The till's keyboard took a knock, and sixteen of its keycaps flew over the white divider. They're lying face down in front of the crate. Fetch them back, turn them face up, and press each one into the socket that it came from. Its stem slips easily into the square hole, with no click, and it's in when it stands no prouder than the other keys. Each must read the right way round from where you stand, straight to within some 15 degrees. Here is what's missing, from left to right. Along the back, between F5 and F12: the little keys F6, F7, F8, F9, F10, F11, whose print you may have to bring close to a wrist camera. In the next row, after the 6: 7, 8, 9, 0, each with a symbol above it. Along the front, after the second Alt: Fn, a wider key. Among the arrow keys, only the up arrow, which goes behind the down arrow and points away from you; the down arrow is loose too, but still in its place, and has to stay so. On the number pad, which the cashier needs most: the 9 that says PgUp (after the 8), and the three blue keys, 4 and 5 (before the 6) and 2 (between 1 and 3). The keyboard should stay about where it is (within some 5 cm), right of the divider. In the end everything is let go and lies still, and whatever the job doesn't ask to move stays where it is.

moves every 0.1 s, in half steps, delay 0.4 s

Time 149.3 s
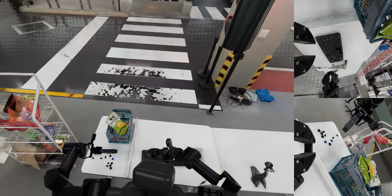C546 R512787374411540522537536585019e621734298 L445789374590540515543413475024e395721297

R540530496487514484490 L442532505513516520500
R536526498488512486490 L450526504511510517500
R534524499488512488490e503502491 L452526505511510517500
R540528500487516484490e500504490 L440534503513514520500
R534524499490512487490 L450528506511512517500
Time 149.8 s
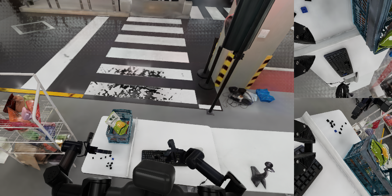C546 R521794374420554527552539576019e625731296 L432796375584554510553425461024e395719300

R530524497490512487490 L454530503511512517500
R540534498487516484490 L446536506513514520500
R532528497488512488490 L452530503511510517500
R532528497488512488490 L454532505511512517500
R536534498487514484490 L446538504513514520500
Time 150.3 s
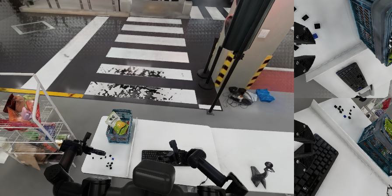C546 R531801373432567530566539565019e626731295 L419804376575566507559439447024e396719303

R531528501490512487490 L456532503511510517500
R529528502490512487490 L452534503511512517500
R533534501488514486490 L450540506513514518500
R526530500488512488490 L458536505511510517500
R525528502488514486490 L462530504511512519500
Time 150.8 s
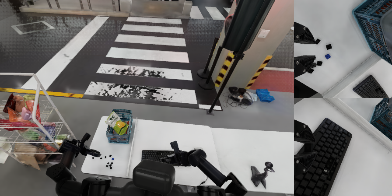C546 R541810372446579529578535551019e625732295 L406813377564577507561455434024e398721305

R523526503487516484490 L470528505513514520500
R515520504490512489490 L480522501511510517500
R513516504488514488490 L483518497511514519500
R514516502487518482490 L484516499514518522500
R503508504492512489490 L493510497508514515500
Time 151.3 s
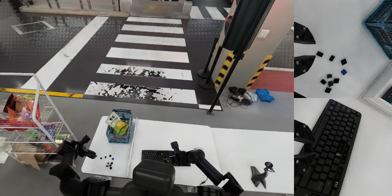C546 R549819371460588525588529537019e621735297 L395822378551586509558473423024e401723308

R502506502488512488490 L497510494509514517500
R509508503485518482490 L492510499516516524500
R499508506483520480490 L495512495508512515500
R503510504482520478490 L499514492501506504500
R501508504483518480490 L498512498
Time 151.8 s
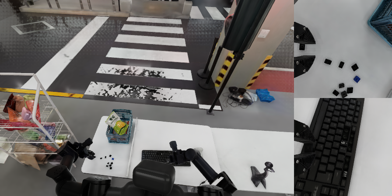C546 R552823371475595520595520523019e614739301 L391826378538592513552491415024e398722303

R502508502483520480490 L494508501
R500504502490512489490 L496504503
R494500503
hold
hold
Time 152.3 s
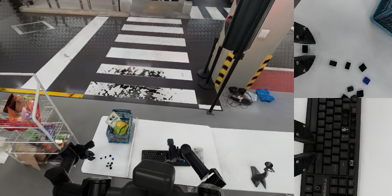C546 R554826371496600507600503504019e604742308 L390829378531594516547500412024e396721300

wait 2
R498504500 L502506500
R498510500 L502512500
R500510500 L500510500
R498508500 L498508502
R500506500 L498506502
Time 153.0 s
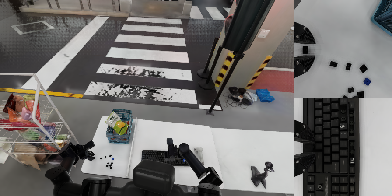C546 R554826371499600504600501500019e601742310 L389829378531594516547500412024e397722301

R500504500 L500504500
hold
hold
hold
hold
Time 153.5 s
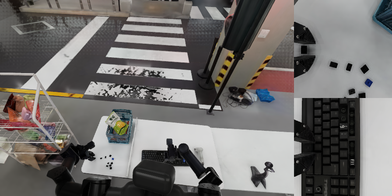C546 R554828371499600504600501501019e600742310 L390832378531594516547500412024e398723302

L500500500500500500485
R500500502 L500500500500500500485
L500500500500500500489
L500500500500500500494
L500500500500500500494
L500500500500500500494
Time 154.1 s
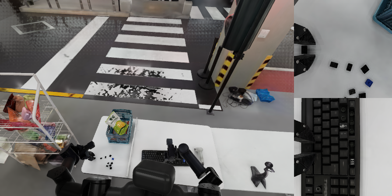C546 R554828371499600504600501501019e600742310 L389832378531594516547500412018e398723302

R500500500500500500514
R500500500500500500507
hold
hold
hold
hold
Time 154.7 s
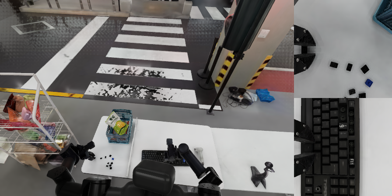C546 R554828371499600504600501501023e600742310 L389832378531594516547500412015e398723302

R500496500
R500492500
R500492498500500500481
R502496498500500500481
R502504498500500500486
R502508498
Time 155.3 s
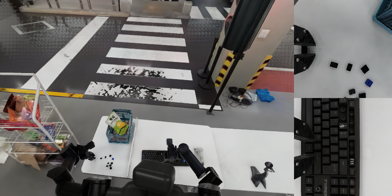C546 R554828371499600504600501501025e600742310 L389832378531594516547500412015e398723302

R502510498
R502510498e507494505
R500506498e507492505
R503504495
R503504495
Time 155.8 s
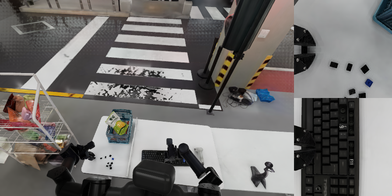C546 R554828371499600504600501501003e600742310 L389832378531594516547500412015e398723302

R503504495
R503504495
R503504495
R503504495
R503504495
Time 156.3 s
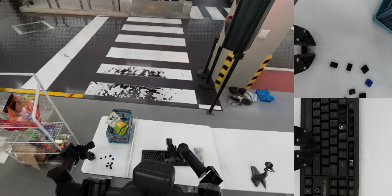C546 R553828371499600505600501501002e602741310 L389832378531594516547500412015e398723302

R503504495
R503504495
R503504495
R503504495
R503504495
R499490496504494514516 L506484501498496486490
R495478497506490527516 L514468500493492471490
R484468500508490527512 L530460508495490470490
R464466502510490525500 L550460510498490474490
R451470498508490523500 L561466505496494476490
R455474499507492521500 L561470501496496476490
R451474500508490523500 L565468502496494476490
R453476497506490523500 L561470503497494478490
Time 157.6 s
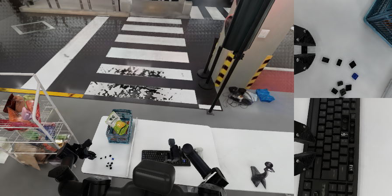C546 R550824371482598508598517508017e607740308 L395826378546587515550488414015e400724305

R453478499508492523500 L563470502496496476490
R451478500508492523500 L565470502494494475490
R451478496508492523500 L565474502494494477490
R451476500508492523500 L567474502496496476490
R451478498508490523500 L569472501496494476490
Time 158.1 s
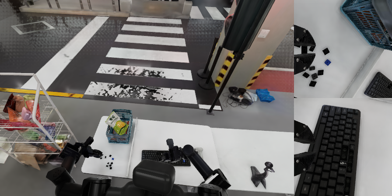C546 R537819370461591511591537518017e610740305 L411818379563576515550474417015e398723301

R453478499507492521500 L565472502496494476490
R451480496505492521500 L565472500496496476490
R447478496506490523500 L567470502494494475490
R449478496506490523500 L567472502494494477490
R451478498508492523500 L565470502496496476490
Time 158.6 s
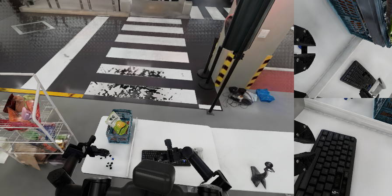C546 R525813369442580513580553527017e610741303 L428810380577562516548460421015e398725299

R449476500508492523500 L567470502496496474490
R448478494506490523500 L565470500496494476490
R451478496506490523500 L565470500496494476490
R451476500508492523500 L567468500494494477490e516524485
R451476500507492521500e478512499 L565470502494494477490
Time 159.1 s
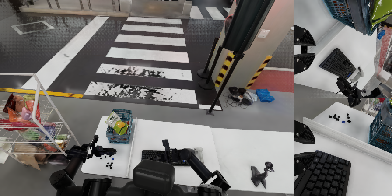C546 R512808368426566512565567537017e609742303 L444803381588544518541448425015e400727297

R451474498507492521500 L563464504496494474490
R449470498506492525500 L563464502496494474490
R453474497506492523500 L561468501496494476490
R455474497505492521500 L561466501496494476490
R454468501508492523500 L563462502496494476490
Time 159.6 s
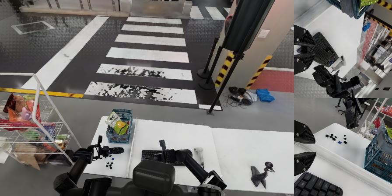C546 R499803367413549508547576546017e605744304 L460795381594525521533437430015e403733294

R456470501508492523500 L561462501496496476490
R457468499508490523500 L557460499494496477490
R460464500507490521500 L555458502494494477490
R464464502505492519500 L551458500496496476490
R476476502504496514500 L534474499498498484490
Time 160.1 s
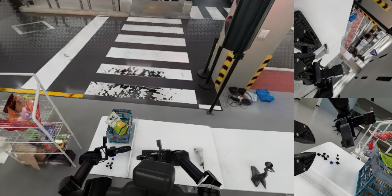C546 R487795366404528504526581553017e599746305 L476786382596505526522429434015e407738292

R474464502507494519500 L536456500497496480490
R465440499509490529500 L549428502493492471490
R474458502505492519500 L538448498497496478490
R493488505503498506500 L514484496499500494490
R501498506
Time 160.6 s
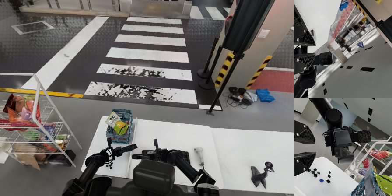C546 R479788365401511497508581559017e592747308 L487776383595489530511423437015e412742290

R500496502
hold
hold
hold
R510498502484500500500 L488498498514500500490
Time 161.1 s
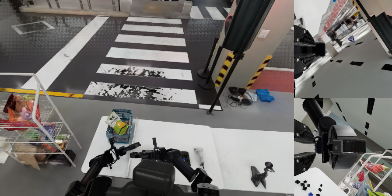C546 R475782365400501493496579561017e589747310 L493769383592479533504421439015e414744288

R523498503469500499500 L475500498531500501490
R534500509465502495500 L469504499535498503490
R536496513467502497500 L467504497535498503490
R535496515467500497500 L467506493535498501490
R535496517465500497500 L467508493535498501490
R532490521465500497500 L470510489535498503490
R528488524465502497500 L470510487535498503490
R515482530465502497500 L479516481535500503490
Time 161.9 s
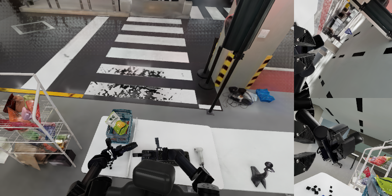C546 R481781365400500493498592538017e591745311 L486768381593472526505440420015e417746289

R507482529467500497500 L487518480533498503490
R501484522480500499500 L494512489520498501490
R495490517484500499500 L505508493516498501490
R488494512482500499500 L511506492520500501490
R484490513482500499500 L513506490518500499490
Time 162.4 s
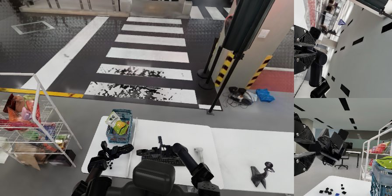C546 R487779370400500493500600506017e589742317 L480771376593467516505469405015e422749292

R487492510486502498500 L510506496514498500490
R489494506492502501500e498488514 L506504499508500501490
R486496502e502488512
R493512493 Le486494504
R493504497 Le486492504
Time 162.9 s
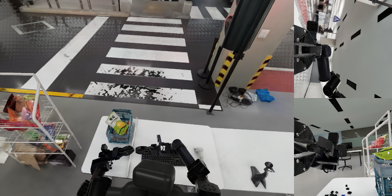C546 R485776373400501493502599490017e584739322 L481773373593466511506485401015e428751295

R492500499 L503504495
R492498501
R496498501
R498498500500498500482
R500498500500498500482
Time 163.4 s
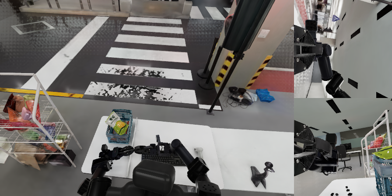C546 R483776373400500494501599487017e584738324 L481773373594466510506488401015e428750296

R498500500502500498489
R498500498500500500492
R500500498500500500492
R500500500500500500492
hold
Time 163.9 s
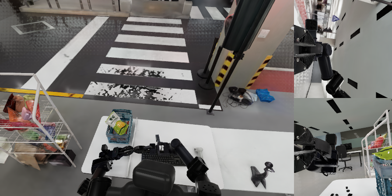C546 R483776374400500493501599488009e583737324 L481773373593466510506487401015e428750296

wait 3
L500500500500500500514
L498500500500500500510
R514500500511490490492 L488502500496498513508
R526502500522480482492 L478502499494494523500
R550502508525478480492 L455506495494494527500
R567508514523480480492 L448512488494498525500
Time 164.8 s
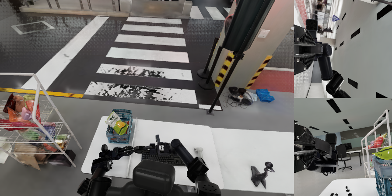C546 R483776373400500493501599488009e584737325 L481773373593466510506487401019e426750296

R551508512516488487492 L461510494495498517500
R547512513516486487492 L463518496495496517500
R556524511520480483492e507454531 L456530493494496523500
R545516517516488485492 L459524496495496519500
R549524515516486483492 L465524495497496517500
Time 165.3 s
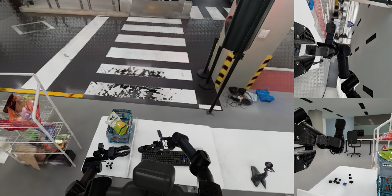C546 R492778374403516480515599506009e587729331 L473775373598484515512485402024e414744290

R559532513520482483492 L461538494493496521500
R541520516516488487492 L465528495495498517500
R543522516516486487492 L469530497495496519500
R555534518520482483492 L463542496494496523500
R541524516516488485492 L469532495495498517500
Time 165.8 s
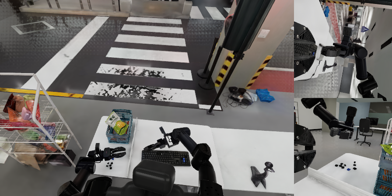C546 R504783377410531470525594523009e587721337 L465781372598501518518483403024e407739287

R541524514514488488492 L471534496495496517500
R553534518520482483492 L467546493494494523500
R541526516514486486492 L472534492495496517500
R537526514514486488492 L474534492495498517500
R549538519522482484492 L469548493494496523500
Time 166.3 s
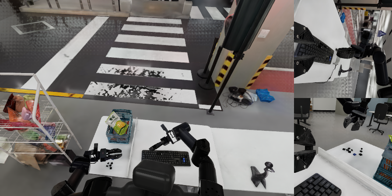C546 R515790380419547465532586540009e586716340 L457789371596518520523483404024e402734286

R541528514516488487492 L473534496495496517500
R541528514514488488492 L477536494495498517500
R549538519520482483492 L470548492494496523500
R537528514514488488492 L477536494495496517500
R535530515514488488492 L479536493495498517500
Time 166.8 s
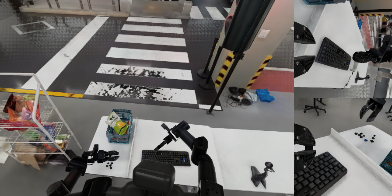C546 R526798384431562463535573558009e584714341 L450799370591536523530484406024e399730285

R547542519520482483492 L473550494494496523500
R536532513514486488492 L477534496495496517500
R532532511514486488492 L481534495495498517500
R539542516518484485492 L475546494493496521500
R532534509514488488492 L481536495494496515500
